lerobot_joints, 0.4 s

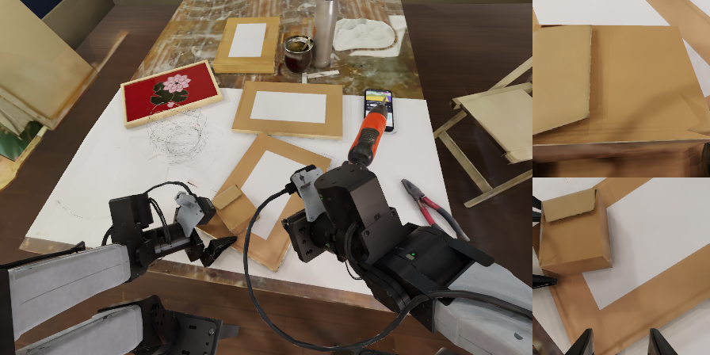R joints 43 67 37 -17 -9 10, 221 7 128, 39 57 -72, 65 -73 -22, 32. L joints 20 73 8 7 52 48, 228 174 35, 58 -62 -53, -71 -70 6, 98. Camera 48 0 568, 50 14 -85, 16 -98 -7
{"right_j1.pos": 42.7, "right_j2.pos": 67.1, "right_j3.pos": 37.1, "right_j4.pos": -17.1, "right_j5.pos": -8.7, "right_j6.pos": 9.6, "right_grip.pos": 33, "left_j1.pos": 20.5, "left_j2.pos": 73.3, "left_j3.pos": 8.0, "left_j4.pos": 6.5, "left_j5.pos": 51.6, "left_j6.pos": 48.3, "left_grip.pos": 100}

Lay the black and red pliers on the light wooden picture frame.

{"right_j1.pos": 28.5, "right_j2.pos": 62.9, "right_j3.pos": 43.1, "right_j4.pos": -34.8, "right_j5.pos": -16.9, "right_j6.pos": -4.4, "right_grip.pos": 55, "left_j1.pos": 35.4, "left_j2.pos": 58.8, "left_j3.pos": 19.8, "left_j4.pos": -34.6, "left_j5.pos": 57.5, "left_j6.pos": 70.0, "left_grip.pos": 100}
